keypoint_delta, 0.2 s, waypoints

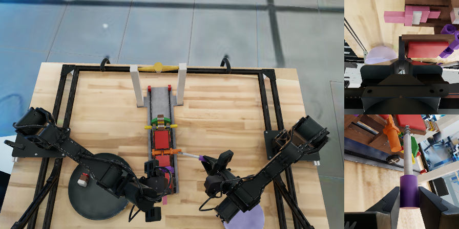R 140 919 223, -62 34 71, 22 -79 57, 19. L 1 885 109, 70 71 1, -6 4 100, 8. Camera 1037, 2 92 40, 100 -2 0

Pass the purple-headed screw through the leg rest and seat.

R503505493499483508490512486 L500500500501500492499500508
